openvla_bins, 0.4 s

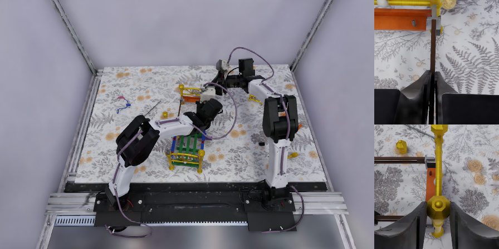R 102 -173 1036, -96 1 27, 13 -86 49, 25. L 86 -69 1035, 12 -51 85, 99 10 -9, 5. Camera 949, -2 -51 -86

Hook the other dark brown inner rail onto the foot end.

128 128 128 128 128 128 0 129 131 133 126 126 129 0
